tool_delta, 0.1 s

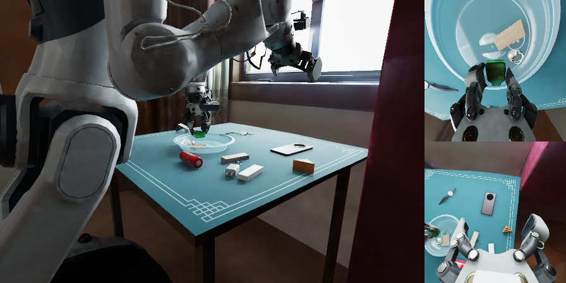R 247 -7 725, 55 58 60, 73 2 -69, 121. L -55 206 930, 8 98 -19, -91 0 -40, 42. Camera 259, 0 25 97, 100 0 0

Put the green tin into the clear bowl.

L498500513500500500458
